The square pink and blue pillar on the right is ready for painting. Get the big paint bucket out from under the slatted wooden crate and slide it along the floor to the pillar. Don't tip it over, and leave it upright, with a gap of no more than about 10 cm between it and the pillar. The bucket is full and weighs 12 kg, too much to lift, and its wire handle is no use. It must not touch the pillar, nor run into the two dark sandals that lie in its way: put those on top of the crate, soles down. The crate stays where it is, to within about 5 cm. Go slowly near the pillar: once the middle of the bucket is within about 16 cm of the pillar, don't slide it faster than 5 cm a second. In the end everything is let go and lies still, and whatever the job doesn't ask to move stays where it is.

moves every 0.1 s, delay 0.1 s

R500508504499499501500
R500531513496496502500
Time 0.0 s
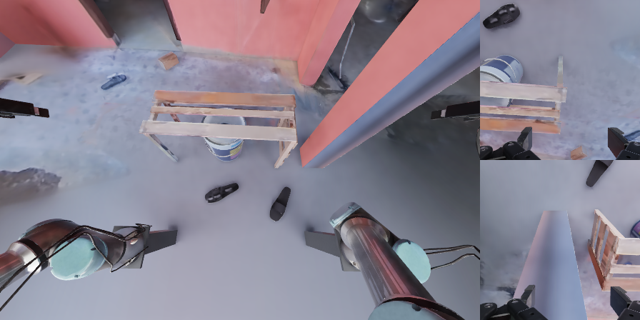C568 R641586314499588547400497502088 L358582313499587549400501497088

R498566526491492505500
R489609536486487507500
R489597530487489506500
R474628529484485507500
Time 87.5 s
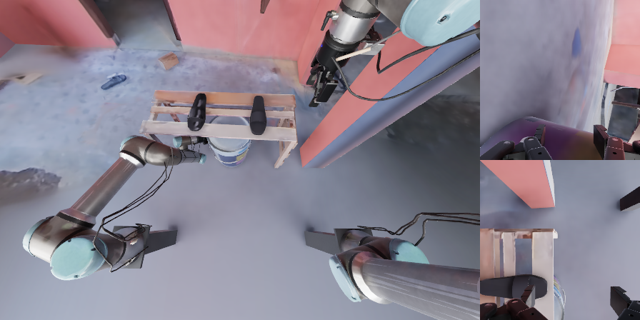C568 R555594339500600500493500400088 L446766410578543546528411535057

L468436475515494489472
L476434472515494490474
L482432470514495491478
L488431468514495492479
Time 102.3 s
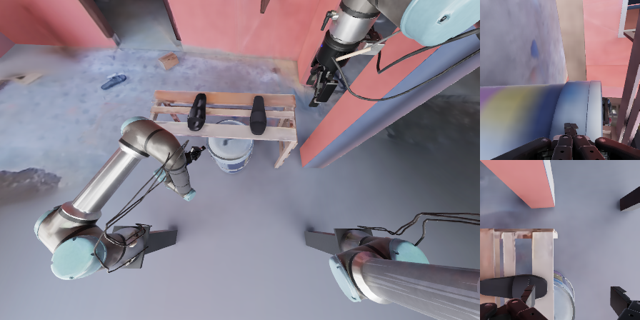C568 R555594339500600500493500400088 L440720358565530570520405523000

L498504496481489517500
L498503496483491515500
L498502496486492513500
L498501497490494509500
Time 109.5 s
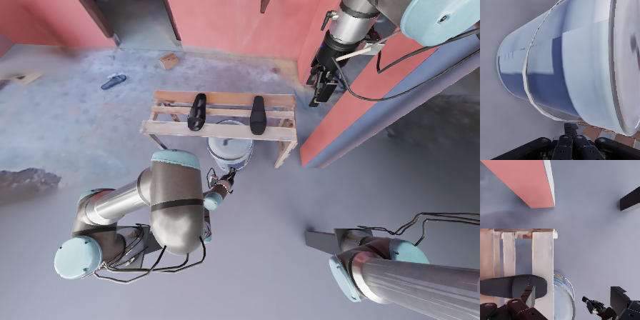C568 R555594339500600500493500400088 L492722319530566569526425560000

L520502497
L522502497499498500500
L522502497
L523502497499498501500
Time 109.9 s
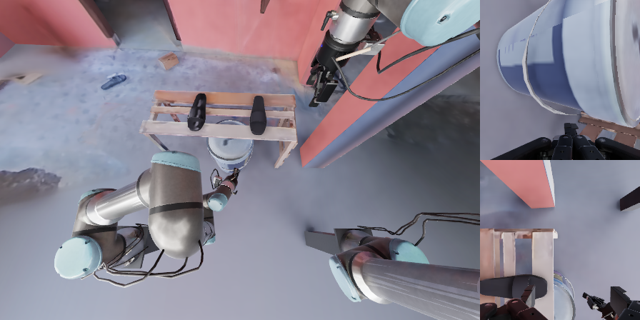C568 R555594339500600500493500400088 L497722319529566569525425561000

L524501497
L524501497499497501500
L522501498
L522502499
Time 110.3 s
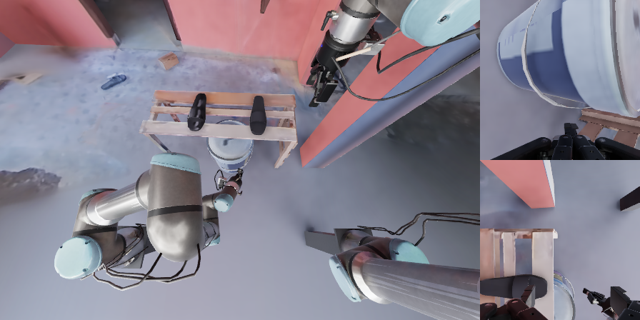C568 R555594339500600500493500400088 L502723318527567569525426562000

L523502500499498500500
L524502500499498500500
L520502500
L521502501499498500500
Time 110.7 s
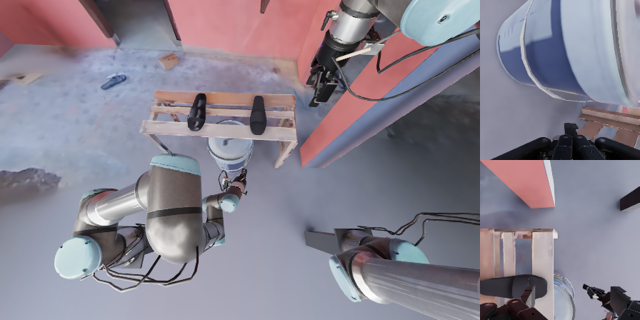C568 R555594339500600500493500400088 L507723318526568569524426563000

L521502501499497500500
L523503501499497500500
L520503502
L521503502
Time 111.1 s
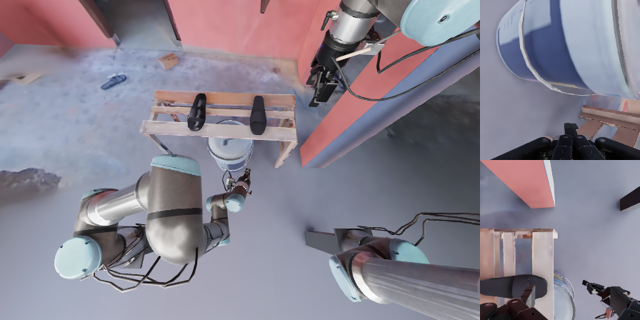C568 R555594339500600500493500400088 L513723318524568569522427564000

L521504503499498501500
L521504503
L519504503499498501500
L518504503
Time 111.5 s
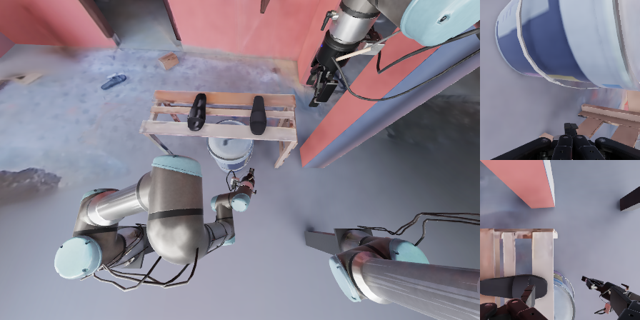C568 R555594339500600500493500400088 L518724319523569569521427565000

L517504504499498501500
L516504504
L515504504
L513504504499498500500
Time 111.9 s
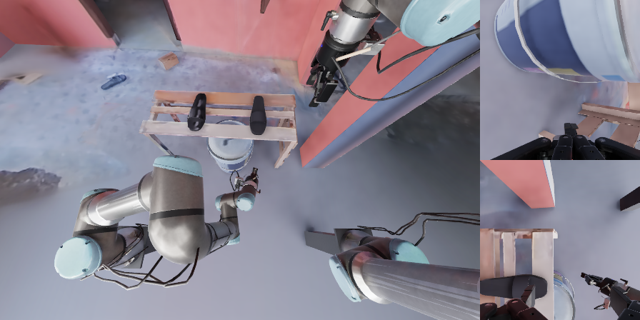C568 R555594339500600500493500400088 L522724319522569569521428566000

L512504504
L509504504
L508505504
L507505504
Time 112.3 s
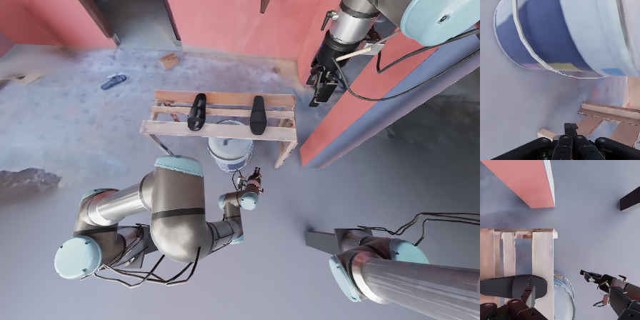C568 R555594339500600500493500400088 L525725320521570569520428567000

L507504504499499501500
L507504504
L506504504
L506504504
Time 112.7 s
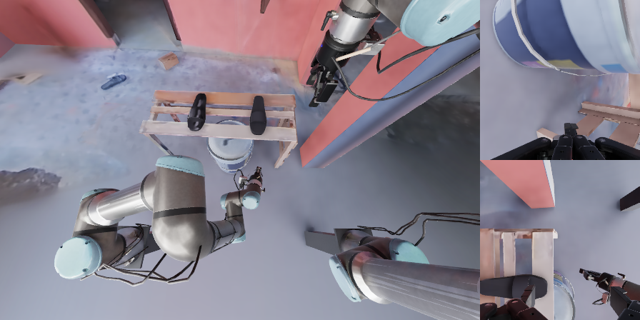C568 R555594339500600500493500400088 L527725321520570569520428567000

L505505503
L505505503
L504505503
L504504503
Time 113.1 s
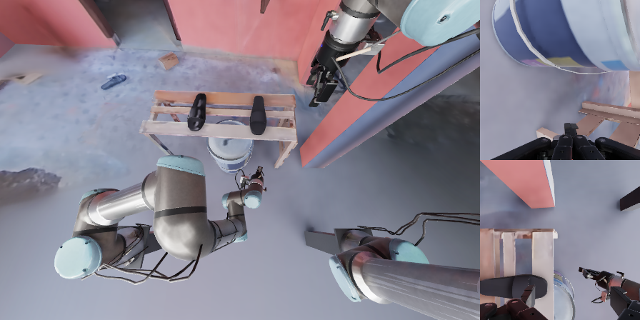C568 R555594339500600500493500400088 L529726322520570568520429567000

L503504503
L503504503500499500500
L503504503
L503504504
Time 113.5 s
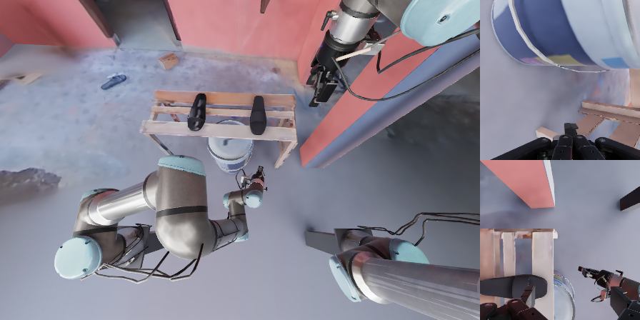C568 R555594339500600500493500400088 L530726322520570568520429567000

L503504504
L504504504
L504504504
L504504504499499501500
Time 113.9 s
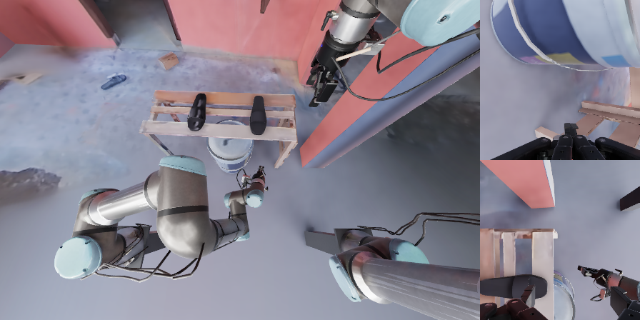C568 R555594339500600500493500400088 L531727323520570569519429567000

L503504504
L502504503
L501505503
L500505503
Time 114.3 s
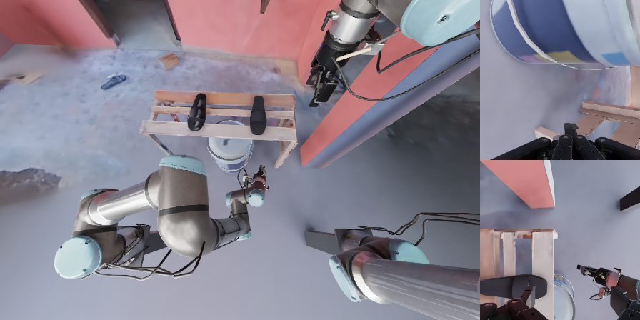C568 R555594339500600500493500400088 L532727323519570568519429568000

L500505503
L499504502
L500504502
L500504502
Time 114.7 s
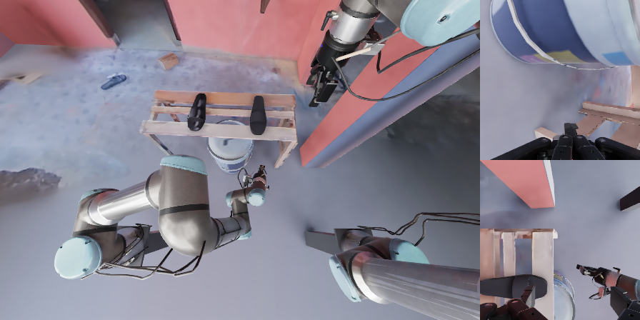C568 R555594339500600500493500400088 L532728324519571568519429568000

L500504502
L500500500
L500500500
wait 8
L494500499501501499500
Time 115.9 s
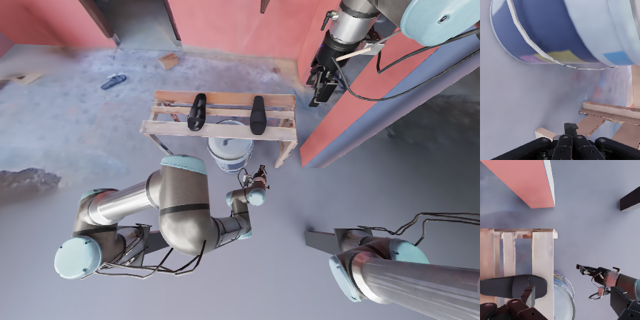C568 R555594339500600500493500400088 L532728324518571568519429568000

L488500497502502498500
L489500497502502498500
L485500496502503498500
L483500495502503498500
L480500495503504498500
